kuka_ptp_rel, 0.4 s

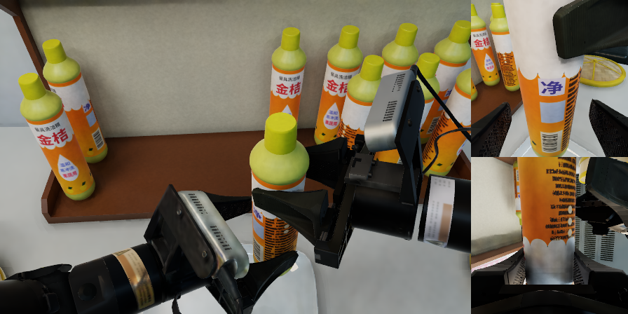R joints 27 78 -39 -62 -40 48, 269 -5 258, 42 89 -19, -90 43 1, 46. L joints -33 85 -27 37 -48 -23, 258 6 183, 49 -84 -23, -86 -50 0, 76. Camera 22 32 550, 69 0 -72, -1 -100 -1

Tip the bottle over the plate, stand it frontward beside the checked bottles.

R: PTP_REL {A1 3.28, A2 -0.07, A3 -0.22, A4 4.36, A5 2.44, A6 -25.82}
R: GRIP(1.5)
L: PTP_REL {A1 16.87, A2 -11.36, A3 9.93, A4 10.86, A5 -1.00, A6 -6.54}
L: GRIP(78.0)
